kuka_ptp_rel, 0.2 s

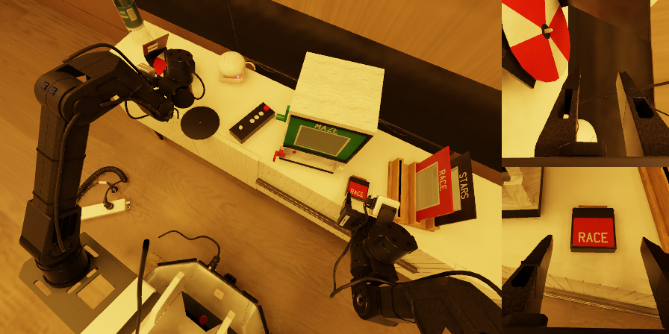R joints 20 110 -35 -74 -11 -5, 453 -195 345, 87 17 -47, 19 -98 1, 70. L joints 0 111 -64 -55 48 -86, 525 453 407, 63 74 -24, 39 -3 92, 27. Camera 183 -33 919, 32 21 -92, 54 -84 0

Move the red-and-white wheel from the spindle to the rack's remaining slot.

R: GRIP(70.2)
L: PTP_REL {A1 -0.25, A2 0.55, A3 0.08, A4 -0.01, A5 1.37, A6 -1.05}
L: GRIP(26.1)
